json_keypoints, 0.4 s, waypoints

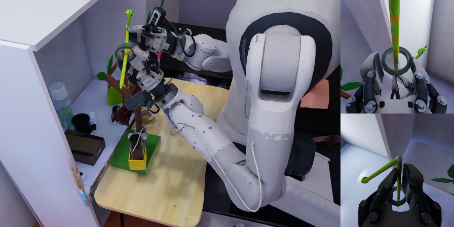R 424 47 507, 84 38 38, 40 3 -92, 9. L 384 152 494, 68 4 73, -72 -15 68, 57. Camera 53 802 957, 22 -69 -69, -95 -30 0
{"right": {"points": [322.2, 2.3, 461.1, 417.8, 47.0, 520.0, 429.2, 47.9, 493.8]}, "left": {"points": [302.2, 146.3, 406.1, 356.2, 145.7, 520.0, 411.4, 157.5, 468.0]}}

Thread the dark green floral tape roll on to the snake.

{"right": {"points": [322.1, 2.4, 460.7, 419.5, 47.2, 515.6, 427.5, 47.8, 497.3]}, "left": {"points": [315.3, 111.4, 408.5, 383.7, 113.6, 508.7, 409.9, 119.0, 484.1]}}
